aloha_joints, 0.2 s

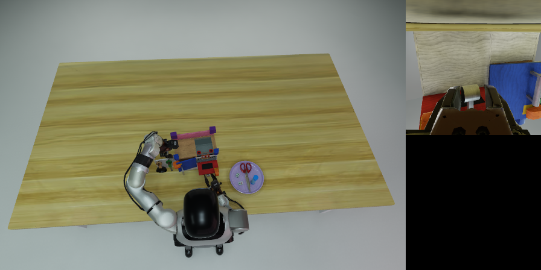R joints -2 -2 24 54 5 -55 6, 279 -36 70, 90 43 -1, -43 90 -1, 27. L joints -97 60 -86 23 -36 30 -80, 333 141 274, 4 -36 -93, 99 12 0, 38. Camera -110 -7 1299, 46 -1 -89, -4 -100 -1
[-1.696, 1.049, -1.500, 0.395, -0.626, 0.521, -1.405, 0.47, -0.035, -0.042, 0.417, 0.938, 0.081, -0.953, 0.098, 0.34]

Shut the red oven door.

[-1.696, 1.049, -1.500, 0.395, -0.626, 0.521, -1.405, 0.49, -0.035, -0.045, 0.418, 0.937, 0.087, -0.954, 0.102, 0.14]
